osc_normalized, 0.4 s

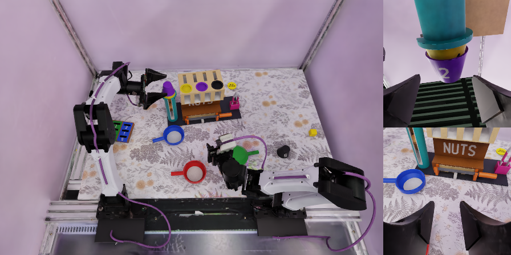R 216 -53 165, 94 32 -10, 32 -95 0, 41. L 434 143 250, 9 -96 -28, 99 6 11, 80. Camera -180 15 967, 50 2 -86, 0 -100 -2

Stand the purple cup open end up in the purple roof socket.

[0.000, 0.000, 0.000, 0.000, 0.000, 0.000, 0.07, 0.025, -0.017, -0.145, -0.039, 0.038, -0.018, -0.84]
